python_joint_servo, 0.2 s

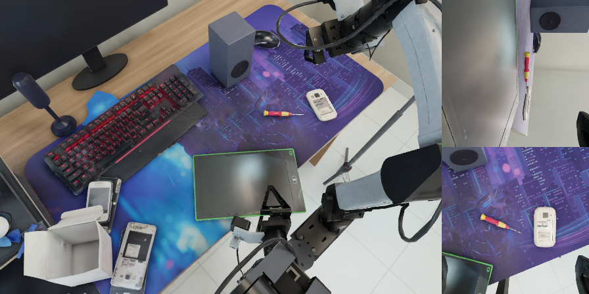R joints -36 80 95 -79 -7 -12, 253 -389 288, 42 -16 -89, -38 -93 -2, 98. L joints -89 123 27 77 -49 -105, 134 -137 33, 77 -60 -22, 16 -15 98, 95. Camera 53 90 766, 33 -29 -90, -66 -75 0
right.servo_j([-0.630, 1.392, 1.653, -1.383, -0.124, -0.213])
right.gripper.move(0.098)
left.servo_j([-1.557, 2.146, 0.467, 1.336, -0.860, -1.824])
left.gripper.move(0.095)

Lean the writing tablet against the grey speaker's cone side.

right.servo_j([-0.685, 1.395, 1.678, -1.387, -0.154, -0.296])
left.servo_j([-1.553, 2.139, 0.449, 1.331, -0.870, -1.835])
left.gripper.move(0.096)
